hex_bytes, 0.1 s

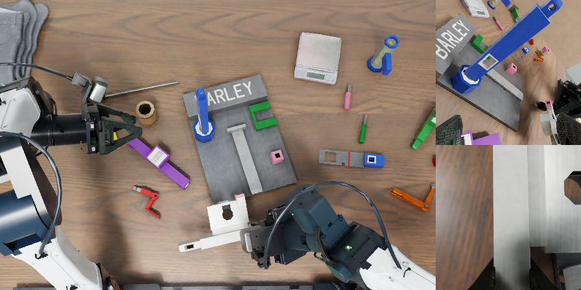R 80 862 117, -63 75 18, -18 -36 91, 20. L -164 758 301, 94 29 18, 34 -70 -63, 66. Camera 925, 0 95 33, 100 0 0

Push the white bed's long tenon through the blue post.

8198957FA76388376FFFF7ED85A82D8107C471B474
